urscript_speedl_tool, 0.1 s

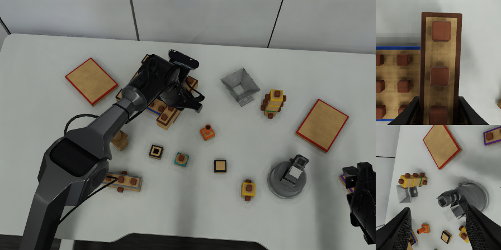R 312 691 180, 3 73 68, 24 65 -72, 51. L -28 875 453, 14 97 20, 85 -1 -52, 31. Camera 943, 0 92 40, 100 0 0

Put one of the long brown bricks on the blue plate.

speedl(in_tool([-0.009, -0.003, -0.019, 0.08, -0.01, -0.09]), a=5) # right
rq_move(124) # right
speedl(in_tool([-0.007, -0.004, 0.035, 0.01, 0.00, -0.04]), a=5) # left
rq_move(255) # left
